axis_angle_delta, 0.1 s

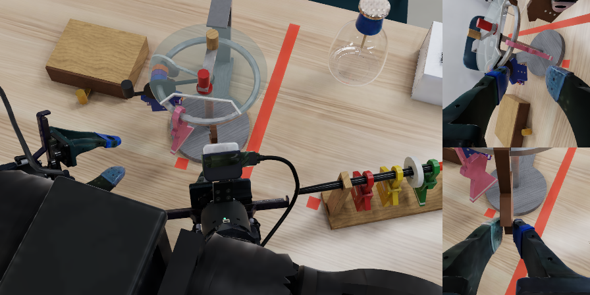R 246 27 114, 77 36 -52, 42 -91 -2, 8. L 200 141 177, 73 -59 -35, -55 -21 -81, 36. Camera -49 -77 800, 43 14 -89, 31 -95 0

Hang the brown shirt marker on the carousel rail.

right position: 0.4 -0.3 0.2; rotation: -0.24 -0.97 -0.07 0.8; gripper: 0.0
left position: -0.2 0.9 -0.8; rotation: -0.66 0.45 0.61 10.0; gripper: 3.8
